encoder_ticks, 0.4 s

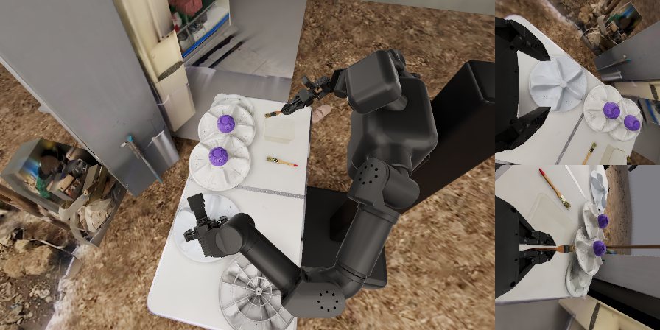R joints 47 -21 -33 -115 -16 13 43, 294 -405 102, 73 35 -59, 44 -90 0, 11. L joints -35 59 -30 -106 12 61 -61, 497 319 206, 28 -38 -89, -81 -59 0, 108. Camera 287 567 1127, 11 -50 -86, -98 -21 0
2580,1806,1674,735,1867,2200,2540,11,1647,2714,1704,844,2182,2746,1353,108

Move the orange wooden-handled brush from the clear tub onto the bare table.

2429,1749,1723,1021,1884,2066,2588,0,1647,2714,1704,844,2182,2746,1353,108
